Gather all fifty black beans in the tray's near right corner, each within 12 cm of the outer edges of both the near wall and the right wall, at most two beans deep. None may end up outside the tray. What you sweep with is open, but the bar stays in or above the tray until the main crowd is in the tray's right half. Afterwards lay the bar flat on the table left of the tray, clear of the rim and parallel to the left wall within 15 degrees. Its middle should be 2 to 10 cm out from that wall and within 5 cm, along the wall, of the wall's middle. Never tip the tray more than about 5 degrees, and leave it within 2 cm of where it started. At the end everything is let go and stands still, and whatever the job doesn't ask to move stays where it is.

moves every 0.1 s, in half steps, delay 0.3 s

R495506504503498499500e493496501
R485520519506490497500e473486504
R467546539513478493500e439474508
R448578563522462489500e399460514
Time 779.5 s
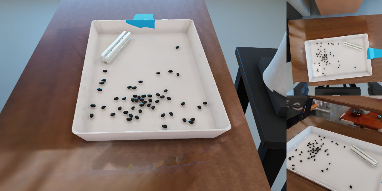C540 R498515383499600501507499600078e615440375

R433612582525448484500e356450518
R425642592528434477500e318450522
R424668595528422470500e289458525
R430688592526412464500e267474527
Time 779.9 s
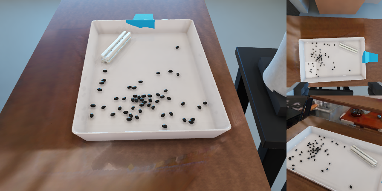C540 R493521389500600510493490599078e607438376

R438700585522406460500e258496526
R453706575517404457500e259516525
R469704561512404457500e271536524
R487694550504410459500e294552520
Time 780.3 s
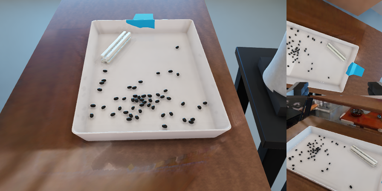C540 R485549404508596527447481583078e578434380

R499672540500420462500e322558518
R505640532498434470500e359556513
R500598521498452478500e400544508
R494558511499470488500e439530503
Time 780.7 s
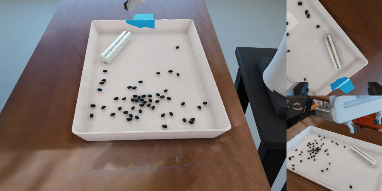C540 R485573410513593534417491555078e555437382

R490528506500482496500
R489510503501488498500
R491504504500492500500
R495504504500494500500
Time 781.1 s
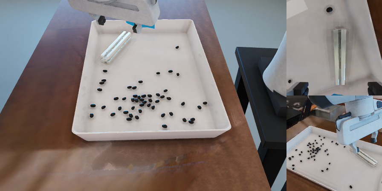C540 R486584412515592536408500540078e542442383

R496506503
R498506504
R499506502
R499504502
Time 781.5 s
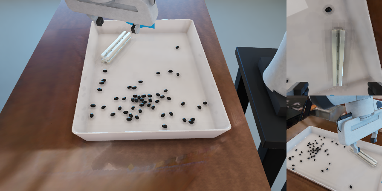C540 R485584412514592536407500538078e542442384

hold
hold
hold
hold
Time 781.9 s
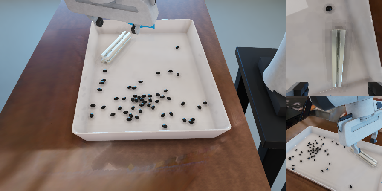C540 R485585412514592536407500536078e541442383

hold
R495530497500504500465
R491560495502506501465
R489574494502508501481
R491574495504508502496
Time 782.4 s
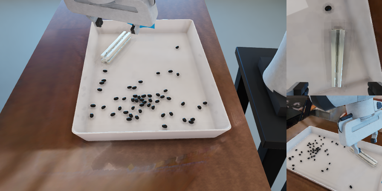C540 R485585413514592536407500536062e539444383

R493564496504506502500
R494536499504504502490
R496514498
R498502499501504503467
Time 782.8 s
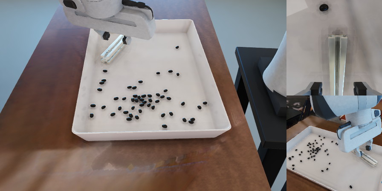C540 R484595412514592536407500538030e533448383

R501498498501504503472
R509478496500504500481
R515458492499502497481
R518442487497504496481
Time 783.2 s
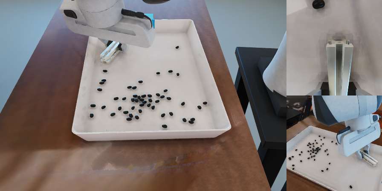C540 R484597412514592536407500537020e530450383

R522428480497508496490
R522420455498524499490
R524420431500540500490
R526424423500546500490
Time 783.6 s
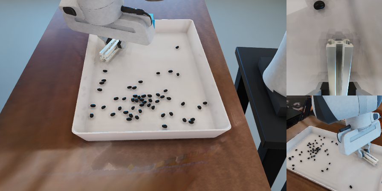C540 R483594412515592536407500537020e532448382

R528430419500548500490
R521450443499534497490
R515470467499518497490
R515482485499510497490
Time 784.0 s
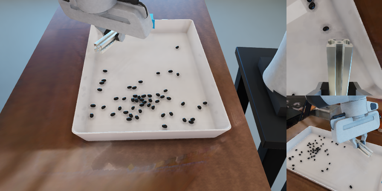C540 R484585403519592533415499553020e539443381

R518488492499508497490
R518490492499508497490
R518490492499508497490
R518490492499508497490
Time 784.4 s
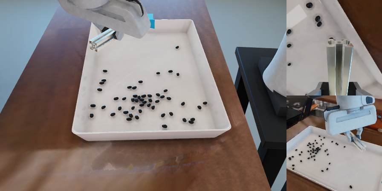C540 R483583400520592532417499556020e542442379

R518490492499508497490
R515490492499508497490
R511488492
R506490497
R503494499
hold
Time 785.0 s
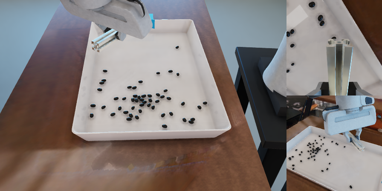C540 R485582399523592531419500559020e543441379

hold
hold
hold
hold
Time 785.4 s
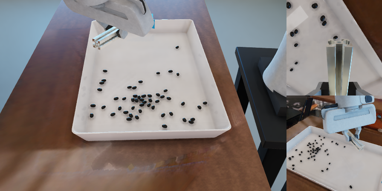C540 R486581399523592531420500559020e544440379

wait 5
R495512472503514499490
R492520443504528497490
R496522423504540497490
R496522414504546497490
R498520410504550500490
R498518410504552500490
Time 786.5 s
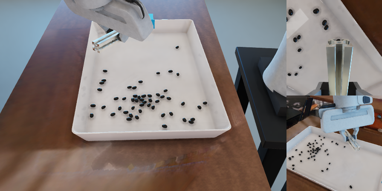C540 R486582393527592528427500568020e543441378

R499518409503552499490
R499518409503550499490
R498518410503548499490
R498518415503546499490
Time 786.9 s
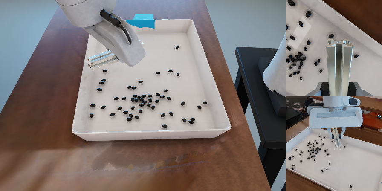C540 R488585379533592521447500585020e541443375

R496518418503544499490
R495518425503540499490
R495514443502532501490
R492514452502526501490
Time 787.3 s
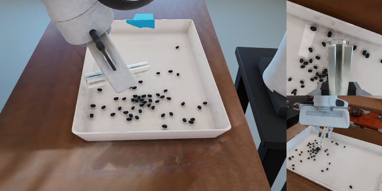C540 R489587365537592512469500595020e539444371

R491514459501522503490
R489514467500518504490
R489514469500516504490
R489512474500514504490
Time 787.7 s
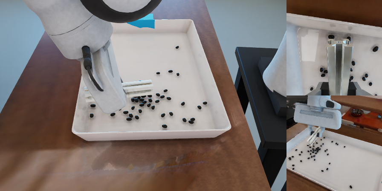C540 R489588357539592506484500599020e537445369

R490512476502512505490
R491512479501510503490
R494512478501510503490
R493512480501508503490
